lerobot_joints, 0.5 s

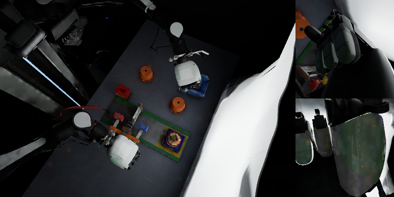R joints -12 -75 54 -76 -68 28, 470 -92 125, 15 42 -90, -97 24 -5, 11, tips 34 90 70, 35 54 75, 22 75 8, 38 73 -4, 53 71 -16. L joints 15 -56 90 100 -33 -6, 550 290 142, -4 -4 -100, 67 -74 0, 30, tips 27 -101 79, 26 -45 81, 19 -74 16, 35 -73 4, 52 -73 -8. Camera 571 -108 850, -18 32 -93, 87 49 0
{"right_j1.pos": -12.2, "right_j2.pos": -74.7, "right_j3.pos": 53.5, "right_j4.pos": -76.1, "right_j5.pos": -67.6, "right_j6.pos": 27.9, "right_grip.pos": 12, "right_thumb_x.pos": 34.3, "right_thumb_y.pos": 89.9, "right_thumb_z.pos": 70.2, "right_index_x.pos": 34.6, "right_index_y.pos": 53.8, "right_index_z.pos": 74.6, "right_middle_x.pos": 21.8, "right_middle_y.pos": 75.0, "right_middle_z.pos": 8.3, "right_ring_x.pos": 38.1, "right_ring_y.pos": 72.7, "right_ring_z.pos": -4.3, "right_little_x.pos": 53.3, "right_little_y.pos": 70.7, "right_little_z.pos": -16.2, "left_j1.pos": 15.3, "left_j2.pos": -56.4, "left_j3.pos": 90.4, "left_j4.pos": 99.6, "left_j5.pos": -32.7, "left_j6.pos": -6.0, "left_grip.pos": 31, "left_thumb_x.pos": 26.8, "left_thumb_y.pos": -100.9, "left_thumb_z.pos": 79.0, "left_index_x.pos": 26.1, "left_index_y.pos": -45.0, "left_index_z.pos": 81.0, "left_middle_x.pos": 19.0, "left_middle_y.pos": -73.7, "left_middle_z.pos": 16.0, "left_ring_x.pos": 35.5, "left_ring_y.pos": -73.3, "left_ring_z.pos": 4.2, "left_little_x.pos": 51.6, "left_little_y.pos": -73.1, "left_little_z.pos": -7.6}

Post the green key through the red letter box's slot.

{"right_j1.pos": -6.2, "right_j2.pos": -72.8, "right_j3.pos": 51.4, "right_j4.pos": -72.3, "right_j5.pos": -68.8, "right_j6.pos": 22.5, "right_grip.pos": 1, "right_thumb_x.pos": 34.3, "right_thumb_y.pos": 89.9, "right_thumb_z.pos": 70.3, "right_index_x.pos": 34.6, "right_index_y.pos": 53.7, "right_index_z.pos": 74.6, "right_middle_x.pos": 21.8, "right_middle_y.pos": 75.0, "right_middle_z.pos": 8.3, "right_ring_x.pos": 38.1, "right_ring_y.pos": 72.7, "right_ring_z.pos": -4.3, "right_little_x.pos": 53.3, "right_little_y.pos": 70.7, "right_little_z.pos": -16.2, "left_j1.pos": 15.3, "left_j2.pos": -56.4, "left_j3.pos": 90.4, "left_j4.pos": 99.6, "left_j5.pos": -32.7, "left_j6.pos": -6.0, "left_grip.pos": 36, "left_thumb_x.pos": 26.8, "left_thumb_y.pos": -100.5, "left_thumb_z.pos": 79.0, "left_index_x.pos": 26.2, "left_index_y.pos": -45.5, "left_index_z.pos": 80.9, "left_middle_x.pos": 19.0, "left_middle_y.pos": -73.7, "left_middle_z.pos": 16.0, "left_ring_x.pos": 35.5, "left_ring_y.pos": -73.3, "left_ring_z.pos": 4.2, "left_little_x.pos": 51.6, "left_little_y.pos": -73.1, "left_little_z.pos": -7.6}
